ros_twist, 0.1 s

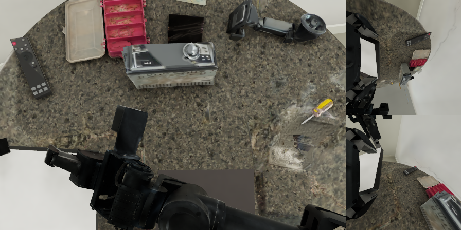R 334 189 141, 48 58 -65, -3 -74 -68, 107. L 349 324 154, 45 -64 -63, -7 -72 69, 107. Camera 150 6 910, 31 -1 -95, -4 -100 0

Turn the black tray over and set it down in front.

right_twist: {linear: {x: -0.030, y: -0.001, z: 0.021}, angular: {x: 0.02, y: -0.11, z: 0.05}}
right_gripper: {position: 0.107}
left_twist: {linear: {x: -0.032, y: -0.022, z: 0.023}, angular: {x: 0.03, y: -0.22, z: -0.01}}
left_gripper: {position: 0.107}
